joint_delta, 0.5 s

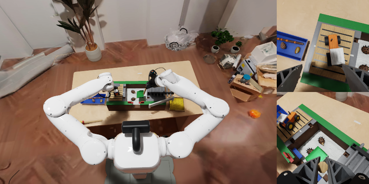R joints 7 -33 -5 -106 110 51 -11, 484 -86 274, 39 49 -78, 66 -74 -13, 12. L joints -28 -42 31 -106 -166 19 66, 478 193 240, 36 8 -93, 20 -98 0, 62. Camera -173 -20 1273, 52 0 -86, -4 -100 -2

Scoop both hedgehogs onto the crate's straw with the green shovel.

R500493437507453444542488 L538467452499485441544501
